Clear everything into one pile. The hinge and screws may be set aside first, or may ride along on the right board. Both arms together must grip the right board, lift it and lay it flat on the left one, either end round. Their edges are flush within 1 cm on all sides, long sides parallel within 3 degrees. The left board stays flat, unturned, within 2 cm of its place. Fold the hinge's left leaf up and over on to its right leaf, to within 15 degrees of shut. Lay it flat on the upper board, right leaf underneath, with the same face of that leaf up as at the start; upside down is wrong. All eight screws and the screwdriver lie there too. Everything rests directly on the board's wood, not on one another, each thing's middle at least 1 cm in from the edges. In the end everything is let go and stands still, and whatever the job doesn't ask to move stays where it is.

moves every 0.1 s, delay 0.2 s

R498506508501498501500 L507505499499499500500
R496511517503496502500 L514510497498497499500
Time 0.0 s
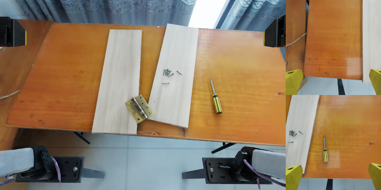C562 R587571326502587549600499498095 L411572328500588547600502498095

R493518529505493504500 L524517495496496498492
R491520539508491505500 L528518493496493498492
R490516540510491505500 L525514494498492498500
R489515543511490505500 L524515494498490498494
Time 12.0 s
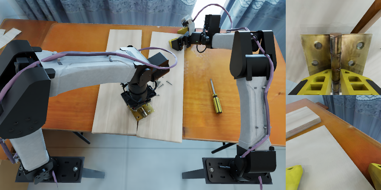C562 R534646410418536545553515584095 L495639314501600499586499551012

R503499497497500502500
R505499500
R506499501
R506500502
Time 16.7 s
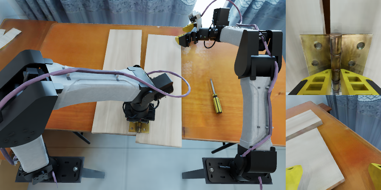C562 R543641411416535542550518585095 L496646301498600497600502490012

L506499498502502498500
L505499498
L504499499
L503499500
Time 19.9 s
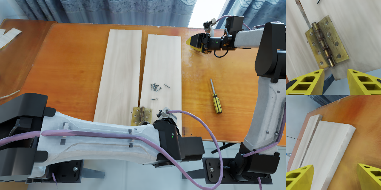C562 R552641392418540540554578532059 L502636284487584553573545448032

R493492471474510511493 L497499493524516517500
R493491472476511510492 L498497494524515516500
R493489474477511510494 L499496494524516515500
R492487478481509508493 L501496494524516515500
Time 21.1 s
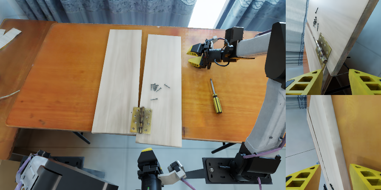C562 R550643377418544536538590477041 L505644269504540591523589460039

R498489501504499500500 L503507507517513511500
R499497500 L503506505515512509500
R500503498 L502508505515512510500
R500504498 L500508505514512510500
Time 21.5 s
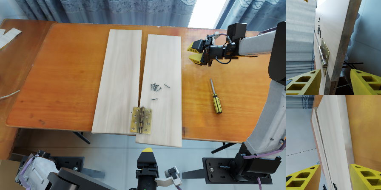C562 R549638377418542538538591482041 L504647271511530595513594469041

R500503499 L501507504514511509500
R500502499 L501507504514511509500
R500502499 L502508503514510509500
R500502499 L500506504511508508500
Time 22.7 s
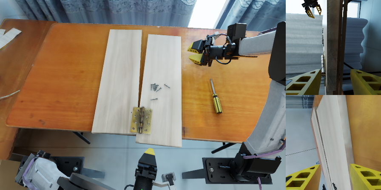C562 R549639377418542538539591483041 L504652272524516596498599484041

R500502500
R500502500
R500502500
R500502500
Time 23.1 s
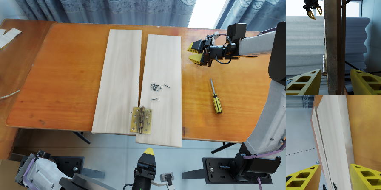C562 R549639377417542537538591483041 L504652272525514596495599487041

hold
L501499506
L502498511
L504497514
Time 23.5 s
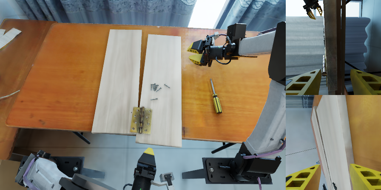C562 R549639377417542537538591482041 L504653272525514596495599487041

L508495514499499496500
L511495512500500495500
L510496507500500496500
L509495506500500496500
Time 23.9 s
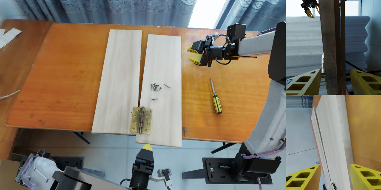C562 R549639377417542537538591482041 L503653276525515596493599487041

L510494507499500495500
L508493510499500495500
L508493511499499495500
L511493507499499495500
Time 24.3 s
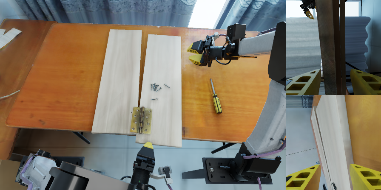C562 R549639377417542537538591482041 L503654278525515596492599487041

L511493503499500494500
L508493501500500495460
L506493501500499495460
L506498501497499496481
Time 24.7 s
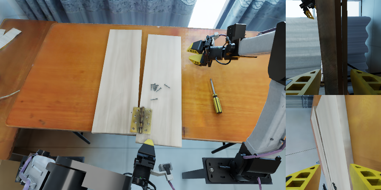C562 R549639377417542537538591482041 L504652280525511596493599490020

L505501500496500498482
L504501500496500498482
L504501500497500498482
L503501501497500499490
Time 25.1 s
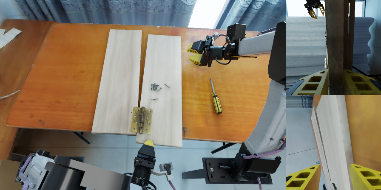C562 R549639377417542537538591482041 L504652280526511596495599490019

L503501501497500499490
L502501501
hold
hold
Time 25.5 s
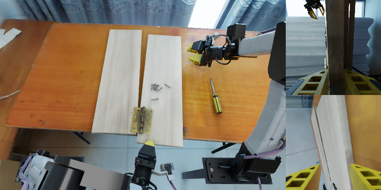C562 R549639377417542537538591482041 L505652280526512596496599489019

hold
hold
L499502500
L499502500
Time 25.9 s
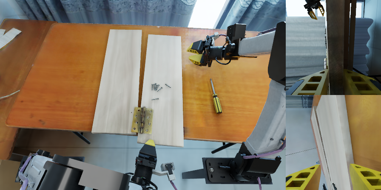C562 R549639377417542537538591482041 L505651280526512596496599488019

L499502500
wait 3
L500492501
L500482502499499497490
L501472503499499496490
L501466504500499496490
L501463504501498494490
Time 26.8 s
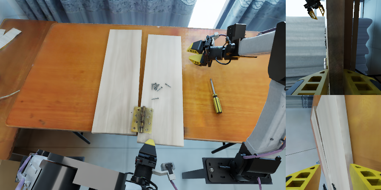C562 R549639377417542537538591482041 L505648280526515595496599486019

L502460504503498493490
L502457504504498492490
L502454505506497491490
L502462504507497491490
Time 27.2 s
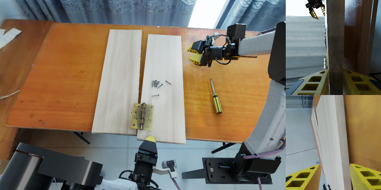C562 R549639377417542537538591482041 L505640281526521594496598480019

L502470502509497492490
L502477502510497493490
L503478502510497492490
L504477501510497491490
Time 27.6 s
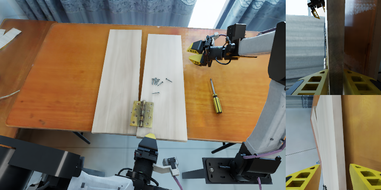C562 R549639377417542537538591482041 L505636281526523594497597477019

L504477501510497491490
L504477501510497491490
L504478501510497491490
L503479501510498492490
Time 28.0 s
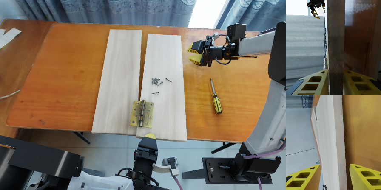C562 R549639377417542537538591482041 L505636282525523594497597477019

L502480501510498494490
L501482501510498495490
L499484501509498498490
L498485501509498499490
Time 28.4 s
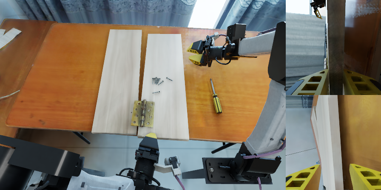C562 R549639377417542537538591482041 L506635282526521594503597478019

L497487502508498499490
L497491502506499500490
L497494502505499501490
L497496501503499501490
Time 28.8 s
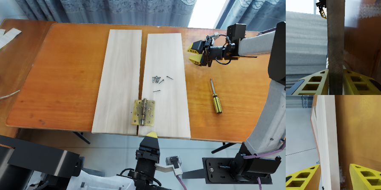C562 R549639377417542537538591482041 L507632282525516596505598482018

L496497501
L496498501
L498498501
L499498501
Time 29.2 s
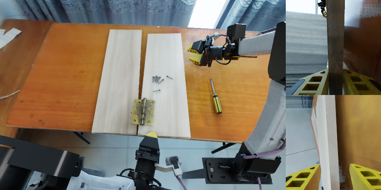C562 R549639377417542537538591482041 L506632282525515596504599484018

L499498500
L499498500
hold
hold
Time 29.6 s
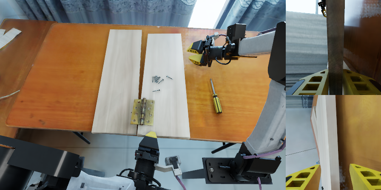C562 R549639377417542537538591482041 L506632282524514596504599484018

hold
hold
hold
hold
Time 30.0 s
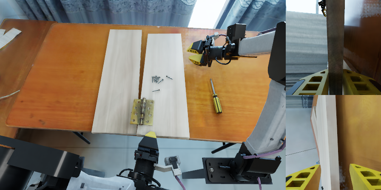C562 R549639377417542537538591482041 L506631282524514596504599485017

hold
R493502501501500499500
R487504502
R487505502
R486508501
R489511500
R490513499
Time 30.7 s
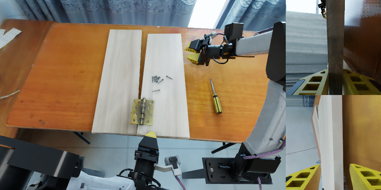C562 R545638378417541537538591485041 L506631282524514596504599485017

R493514498
R493514496
R493514496
R492515496
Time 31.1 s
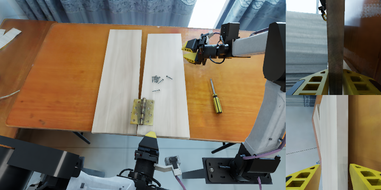C562 R543639379417541537538591485041 L506631282524514596504599485017

R491515496
R493515496
R497513496
R499512496
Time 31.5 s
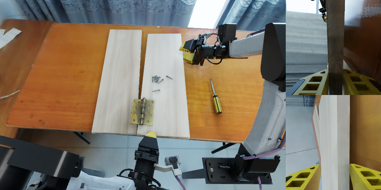C562 R541639379417541537538591485041 L506631282524514596504599485017

R500511496498501498495
R500511495498500498495
R500511495498500499493
R500510495498500499493
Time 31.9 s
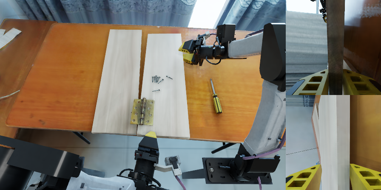C562 R540640379417541538538591485037 L506631282524514596504599485017

R499508496499500499493
R499504499500500499493
R499500500501500499493
R500500500501500499493
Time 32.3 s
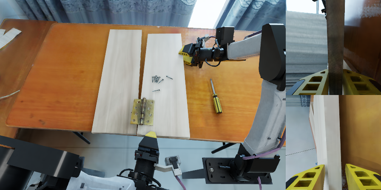C562 R540642378417542537539591483027 L506631282524514596504599485017

R500501499500500499493
R500501499500500499493
R500501499500500499495
R500501499500500499507
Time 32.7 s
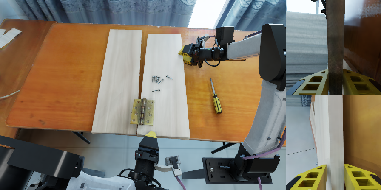C562 R540642378417542537539591484023 L506631282524514596503599485017

hold
hold
hold
hold
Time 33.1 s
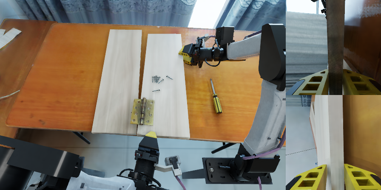C562 R540642378417542537539591484023 L506631282524514596503599485017

R501498499502500502500 L501502500
R501494499503500504500 L501505499500500500490
R501489499505500507500 L501508499500500501490
R502484499507500509500 L502511498
R502484499506500509500 L502512499500500501490
R502480499507499510500 L502514499500500502490
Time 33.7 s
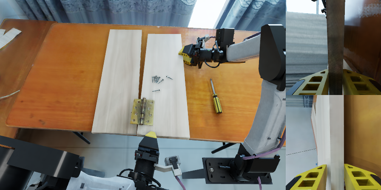C562 R540642378417539540536592486023 L506631282524514596503599485017

R501477499506498511500 L501515499
R500474498507497512500 L502516498500500503490
R500474498506496511500 L501516499500500504490
R499473498506495512500 L500517499500501506490
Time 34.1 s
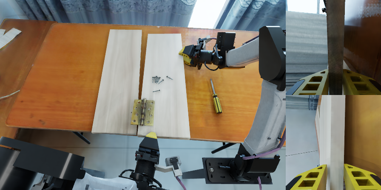C562 R540642378417534544533594490022 L507632282524512596506599486017

R499471497507495513500 L498519499499501508490
R499471497508494513507 L498521499499501510490
R498473498507494511500 L497521499499501511490
R498475498506493509500 L496521499499501513490
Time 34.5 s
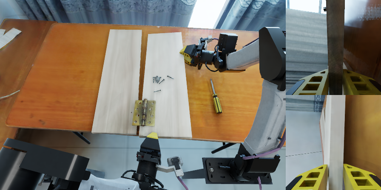C562 R541640378416528547528596492021 L508632282524510597511599487017

R498477498506493508507 L495520499499502514490
R498478498506493507500 L494520499499502515490
R498479498506493507500 L494520500499502516490
R498479499506493506500 L493521500499502516490
